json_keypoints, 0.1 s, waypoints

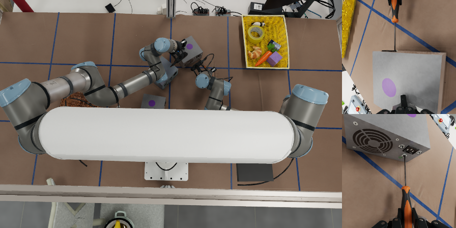R 542 -262 43, 52 -26 -82, 46 -72 52, 24. L 689 -91 100, 39 -42 -82, -45 69 -57, 0. Camera -147 -9 1627, 25 -1 -97, 1 -100 1
{"right": {"points": [480.2, -230.6, 140.8, 532.1, -246.4, 31.5, 552.0, -277.8, 54.2]}, "left": {"points": [641.6, -40.2, 198.1, 684.4, -83.9, 94.4, 693.3, -97.6, 105.8]}}

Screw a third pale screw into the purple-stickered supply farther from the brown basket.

{"right": {"points": [459.1, -194.7, 103.7, 538.3, -251.5, 32.9, 544.1, -260.7, 49.7]}, "left": {"points": [639.3, -37.8, 192.1, 681.5, -80.3, 87.6, 690.4, -94.2, 98.8]}}
